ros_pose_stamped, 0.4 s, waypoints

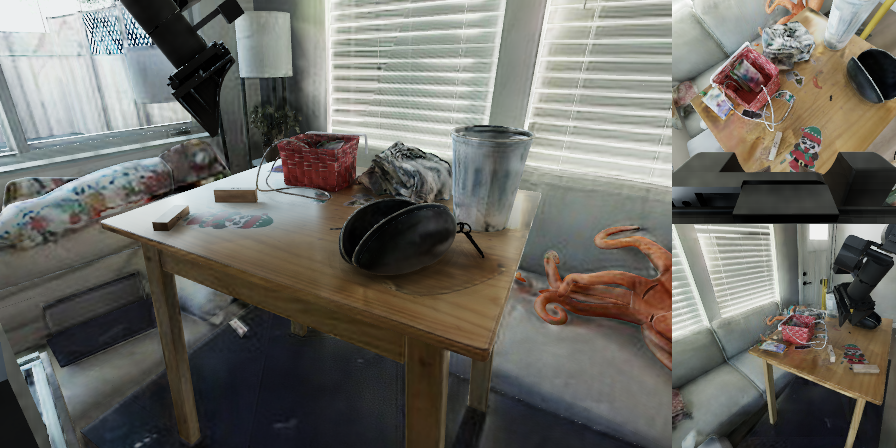R 386 156 143, 52 -19 -83, -45 -89 -7, 43. Camera 105 -440 244, 62 67 -40, 73 -68 -1
pose: {position: {x: 0.3856, y: 0.1562, z: 0.1427}, orientation: {x: 0.929, y: -0.233, z: 0.287, w: 0.033}}
gripper: {position: 0.0428}

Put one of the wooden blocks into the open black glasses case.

pose: {position: {x: 0.3844, y: 0.1875, z: 0.0932}, orientation: {x: 0.919, y: -0.317, z: 0.222, w: 0.079}}
gripper: {position: 0.0407}
